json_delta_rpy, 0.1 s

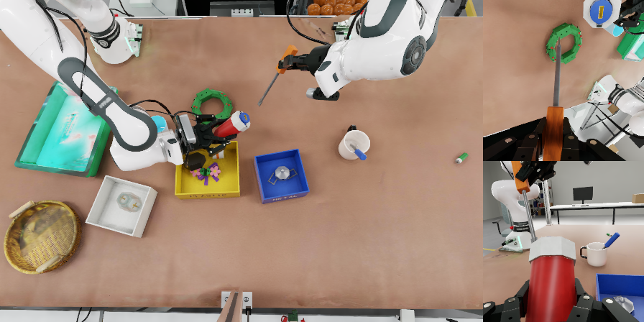R 465 -15 205, -37 91 -20, 93 37 -4, 53. L 336 146 348, -44 -59 -68, 24 -81 54, 21. Camera 860 33 1039, -32 -1 -95, 0 100 -1

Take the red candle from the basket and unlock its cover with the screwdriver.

{"right": {"position": {"x": -0.1, "y": 7.2, "z": -5.6}, "rotation": {"roll": 0.7, "pitch": 3.1, "yaw": -0.1}, "grip": 0.15}, "left": {"position": {"x": -2.9, "y": 1.5, "z": -9.0}, "rotation": {"roll": 4.2, "pitch": 0.2, "yaw": 0.7}, "grip": 0.00}}
